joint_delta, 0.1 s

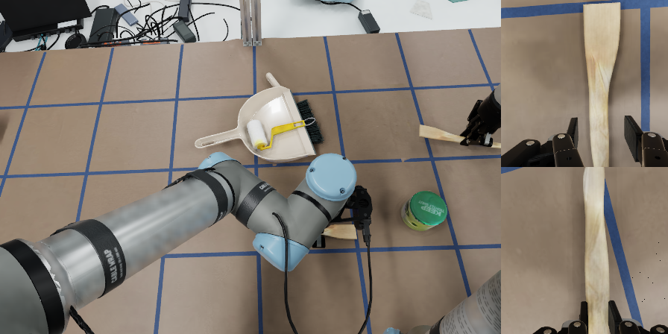R joints 60 -61 101 -130 -90 75, 592 -565 40, -1 1 -100, -96 27 1, 21. L joints -132 -119 -102 -47 89 52, 367 -131 49, 0 0 -100, -100 3 0, 45. Camera 178 -17 824, 41 4 -91, -2 -100 -5

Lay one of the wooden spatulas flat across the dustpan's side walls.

R500498499501500500479
